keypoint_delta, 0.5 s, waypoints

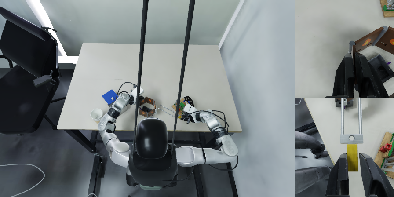R 216 898 410, -63 71 31, 45 1 89, 13. L -12 910 545, 63 65 44, 57 0 -82, 4. Camera 1019, 1 86 51, 100 -2 0

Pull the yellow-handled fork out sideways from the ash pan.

R473527509525431623528430586 L472500439484499524485500513
